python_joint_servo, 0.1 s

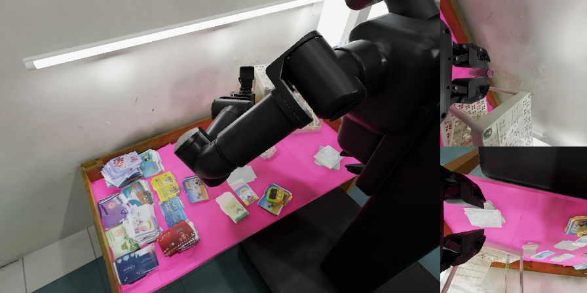R joints 25 -57 75 -121 46 59 -26, 97 -204 75, 72 20 -67, 64 17 75, 44. L joints -26 45 -57 -112 53 19 26, 500 43 237, 77 -44 -45, -50 -87 0, 17. Camera -261 588 919, 59 -34 -73, -50 -86 0
right.servo_j([0.444, -1.001, 1.310, -2.110, 0.798, 1.026, -0.463])
right.gripper.move(0.044)
left.servo_j([-0.456, 0.783, -0.992, -1.960, 0.928, 0.338, 0.453])
left.gripper.move(0.017)

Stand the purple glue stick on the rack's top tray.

right.gripper.move(0.045)
left.servo_j([-0.507, 0.839, -0.931, -2.121, 1.050, 0.453, 0.534])
left.gripper.move(0.006)
